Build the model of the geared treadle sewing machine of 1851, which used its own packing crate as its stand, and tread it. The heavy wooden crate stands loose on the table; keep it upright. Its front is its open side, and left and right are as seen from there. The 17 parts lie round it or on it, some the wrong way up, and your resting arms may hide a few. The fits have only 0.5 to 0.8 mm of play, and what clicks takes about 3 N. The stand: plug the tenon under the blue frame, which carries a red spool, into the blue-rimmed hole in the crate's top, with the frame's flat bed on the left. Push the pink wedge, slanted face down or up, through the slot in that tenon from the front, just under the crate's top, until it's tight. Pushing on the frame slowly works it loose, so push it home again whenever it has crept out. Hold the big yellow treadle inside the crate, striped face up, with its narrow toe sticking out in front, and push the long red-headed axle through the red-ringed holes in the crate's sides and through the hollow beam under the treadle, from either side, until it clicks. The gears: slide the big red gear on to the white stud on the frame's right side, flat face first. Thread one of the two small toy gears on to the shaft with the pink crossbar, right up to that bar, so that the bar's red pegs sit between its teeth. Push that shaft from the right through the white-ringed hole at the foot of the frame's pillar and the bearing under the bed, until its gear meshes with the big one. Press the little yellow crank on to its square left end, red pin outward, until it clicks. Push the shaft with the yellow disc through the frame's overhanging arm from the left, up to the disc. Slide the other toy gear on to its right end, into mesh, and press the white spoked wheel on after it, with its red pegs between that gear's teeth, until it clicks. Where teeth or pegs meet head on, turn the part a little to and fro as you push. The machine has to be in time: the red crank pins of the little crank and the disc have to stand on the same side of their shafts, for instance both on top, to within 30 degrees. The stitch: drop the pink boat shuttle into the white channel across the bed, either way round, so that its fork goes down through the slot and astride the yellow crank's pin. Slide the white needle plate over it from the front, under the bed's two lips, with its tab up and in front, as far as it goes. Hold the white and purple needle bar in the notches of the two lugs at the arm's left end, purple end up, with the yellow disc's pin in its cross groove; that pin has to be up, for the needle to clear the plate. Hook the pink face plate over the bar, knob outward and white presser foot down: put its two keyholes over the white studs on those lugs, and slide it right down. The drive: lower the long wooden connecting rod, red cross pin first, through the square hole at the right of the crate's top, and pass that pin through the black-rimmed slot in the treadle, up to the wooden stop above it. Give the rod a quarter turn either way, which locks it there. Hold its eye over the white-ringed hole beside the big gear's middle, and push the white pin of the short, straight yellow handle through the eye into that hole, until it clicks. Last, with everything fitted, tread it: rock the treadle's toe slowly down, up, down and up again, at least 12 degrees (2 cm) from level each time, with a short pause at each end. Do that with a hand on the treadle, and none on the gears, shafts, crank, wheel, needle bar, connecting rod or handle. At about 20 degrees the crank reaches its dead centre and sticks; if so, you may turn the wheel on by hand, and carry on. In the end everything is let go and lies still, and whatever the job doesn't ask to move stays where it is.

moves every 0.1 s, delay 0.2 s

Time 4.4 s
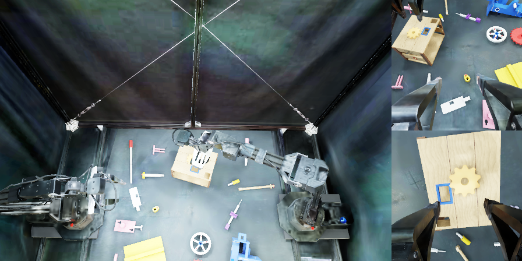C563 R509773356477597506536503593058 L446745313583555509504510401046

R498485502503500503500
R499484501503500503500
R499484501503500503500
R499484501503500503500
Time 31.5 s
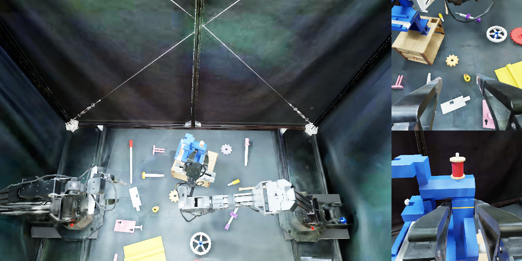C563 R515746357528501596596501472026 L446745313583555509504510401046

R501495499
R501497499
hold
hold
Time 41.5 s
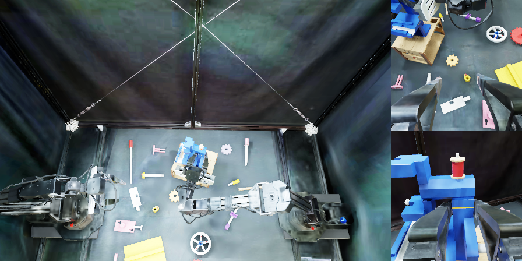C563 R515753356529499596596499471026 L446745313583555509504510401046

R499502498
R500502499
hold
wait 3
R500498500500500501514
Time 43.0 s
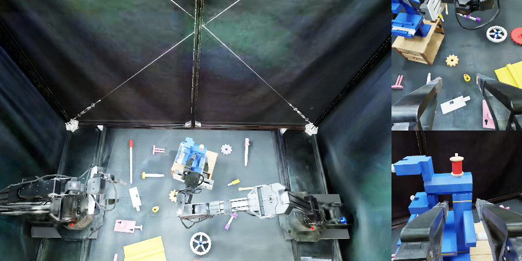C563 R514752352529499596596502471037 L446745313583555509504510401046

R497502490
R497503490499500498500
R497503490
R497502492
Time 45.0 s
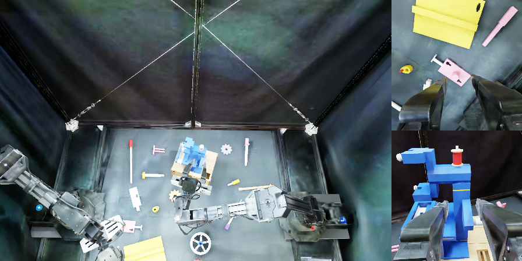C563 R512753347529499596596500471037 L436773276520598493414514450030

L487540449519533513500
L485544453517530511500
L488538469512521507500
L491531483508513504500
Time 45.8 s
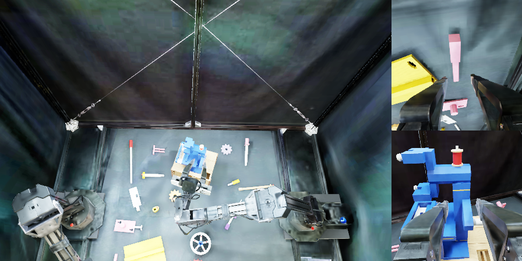C563 R512753347529499596596500471037 L428800253497596527400495506030

L501494496
L501493497
L500494497
L500495498
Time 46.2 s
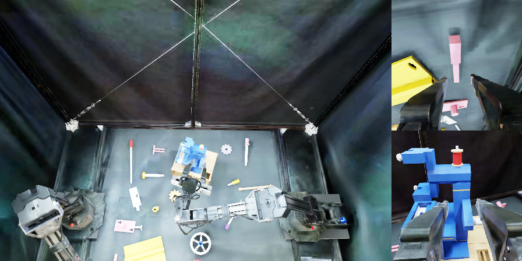C563 R512753347529499596596500471037 L429800253497596527400495507030

L500497499
hold
hold
hold
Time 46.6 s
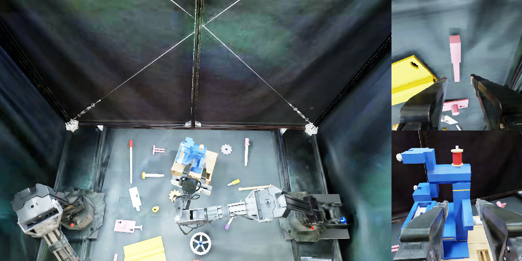C563 R512753347529499596596500471037 L429799252498597525400496508030

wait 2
L499481482489499504500
L497462464477498509500
L501464475466497510500
L506476498461496510500
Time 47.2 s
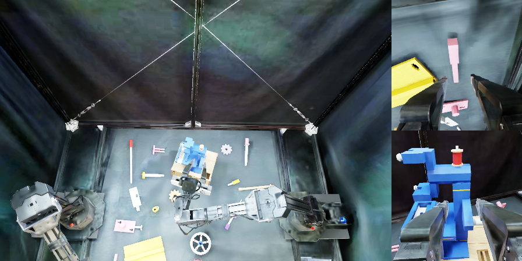C563 R512753347529499596596500471037 L428795249496598518401494510030

L508500529465494502500
L507517550472491496500
L500532543482492494500
L495540530490493495500
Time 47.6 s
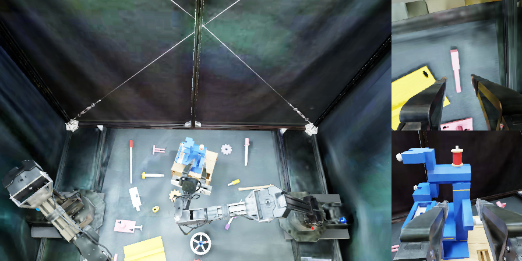C563 R512753347529499596596500471037 L430788250490596475401493513030

L492531514496496499500
L495517507499496501500
L496509504501497502500
L496507504501498503500
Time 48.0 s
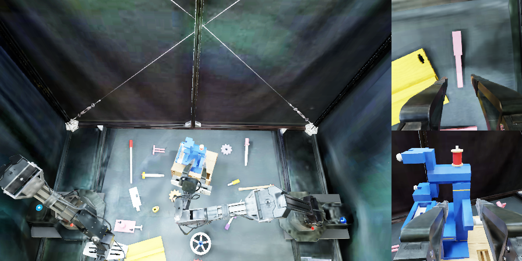C563 R512753347529499596596500471037 L430796259499592462400502509030

L496507504501498503500
L496507504501498503500
L497505503
L499503502
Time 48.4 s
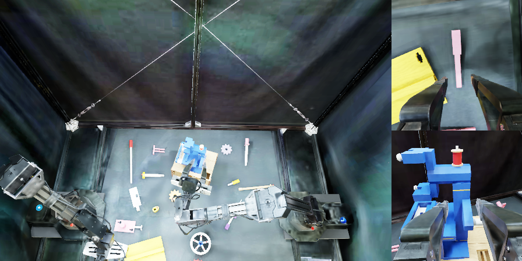C563 R512753347529499596596500471037 L429797259499592462400502508030

L499502501
hold
hold
hold
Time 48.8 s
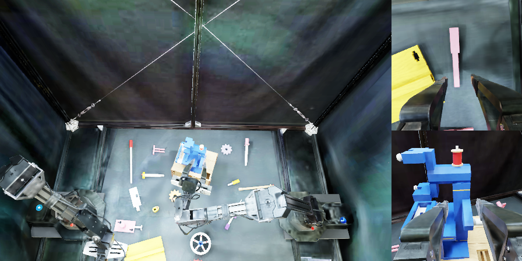C563 R512753347529499596596500471037 L429798260498593463400500507030

hold
L499507496
L498514494
L497517492500502500500
L496514492
L496511494
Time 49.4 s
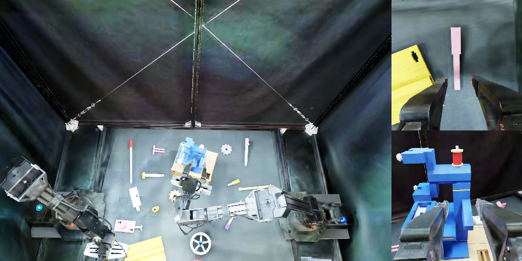C563 R512753347529499596596500471037 L429801259498593462400500505030

L496509495
L497506496
L499506496
L500507496499501499500
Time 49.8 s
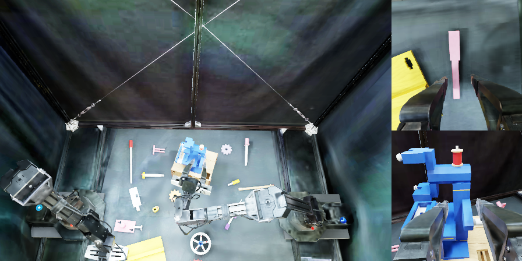C563 R512753347529499596596500471037 L428805257497593462400500506030

L501507496
L501506496499500499500
L500503497
L498502498
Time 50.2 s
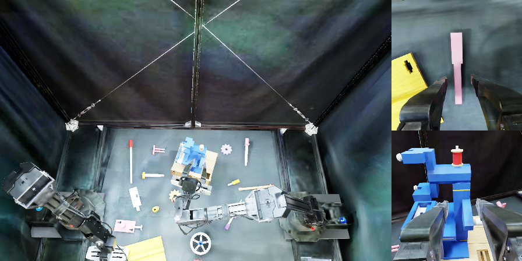C563 R512753347529499596596500471037 L429808256498592462400500505030

L497500498
L497500499
L497500499
L497500499
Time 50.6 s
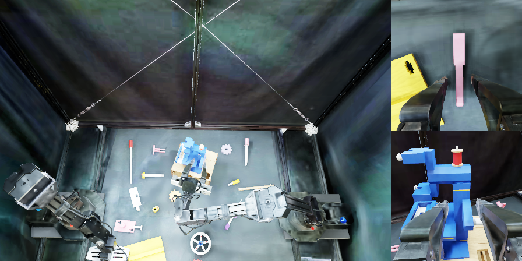C563 R512753347529499596596500471037 L429808256499592461400501504030

L498500499
hold
hold
hold
hold
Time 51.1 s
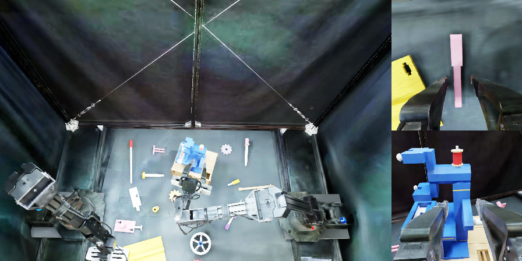C563 R512753347529499596596500471037 L429808256498592461400501506030

L501500500500500500470
L500500500500500500470
L500500500500500500484
L500500500500500500492
L500500500500500500492
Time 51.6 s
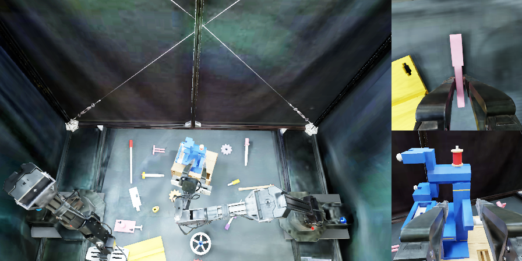C563 R512753347529499596596500471037 L429808256498592461400501506010

L500500500500500500492
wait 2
R515493489487501494500 L507480497498499499492
R529487478474503487500 L512460494497498497492
R540481471463500485500 L532446495495493488492
R545482469458497486500 L549442498494489480492
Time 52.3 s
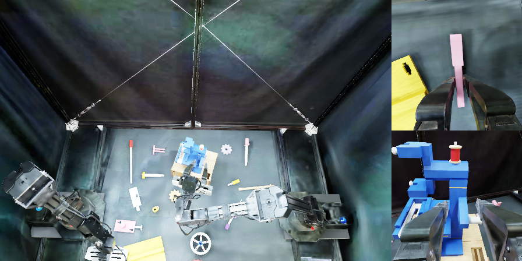C563 R515754345531506595595490470037 L429805256498592461400501506009

R548487468456492487500 L563464507494484473492
R549490466456490488500 L570485515495482468492
R549494468457486490500 L575495525499480466492
R550497472457485490500 L574497532502479467492
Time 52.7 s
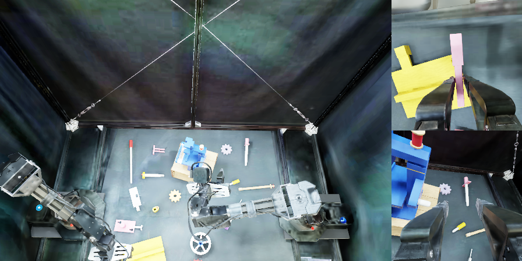C563 R530748335532545583590459487037 L444791256525587457403524493009

R547502475458481492500 L564492527500485472492
R531503486474488496500 L546489519501490479492
R514503494489496500500 L527492515504491488492
R519506490482491498500 L540489523505485484492
